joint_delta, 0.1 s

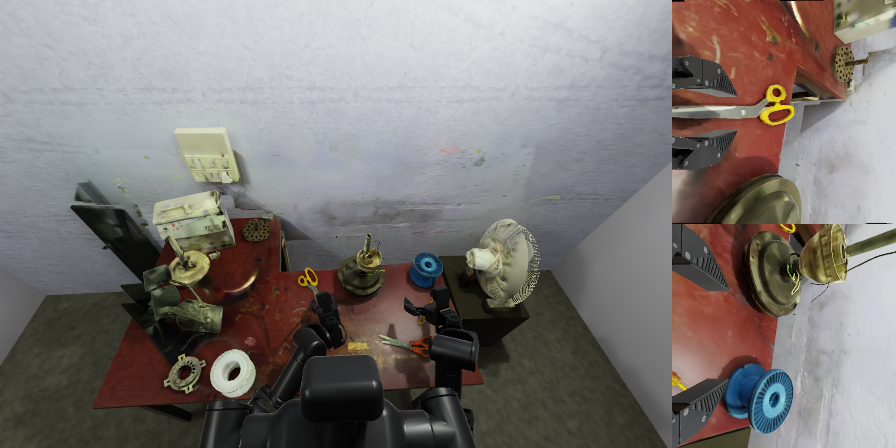R joints 5 -14 -22 -138 11 73 49, 478 -348 121, 78 21 -59, 26 -97 0, 108. L joints -10 2 -34 -110 45 40 76, 502 41 47, 73 24 -64, 31 -95 0, 45. Camera -41 23 1160, 66 -4 -75, -4 -100 3

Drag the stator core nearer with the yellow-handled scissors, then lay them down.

L483516480513528474519499
